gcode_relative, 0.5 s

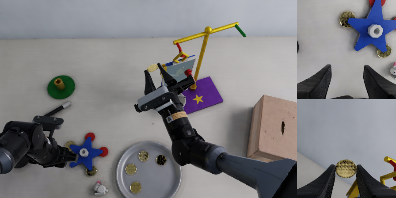R 395 -3 271, 93 36 4, 32 -86 41, 32. L 205 278 93, 1 0 -100, -13 -99 -1, 48. Camera 2 -2 862, 47 2 -88, 2 -100 -1

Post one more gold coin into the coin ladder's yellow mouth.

T1 G91 G1 X6.4 Y-17.1 Z0.9 A0.0 B0.0 C0.0 S21.3
T2 G91 G1 X0.0 Y0.0 Z0.0 A0.0 B0.0 C0.0 S48.2
